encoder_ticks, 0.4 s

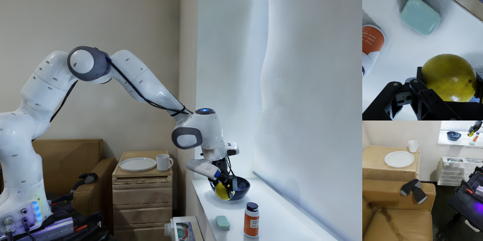R joints -47 36 -1 -102 21 154 -51, 496 -527 100, 30 -10 -95, 27 96 -2, 62. Camera -213 -853 482, 79 60 -13, 61 -79 1
1514,2462,2038,883,2290,3795,1464,62

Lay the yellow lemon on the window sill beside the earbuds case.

1493,2467,2064,888,2316,3799,1429,22
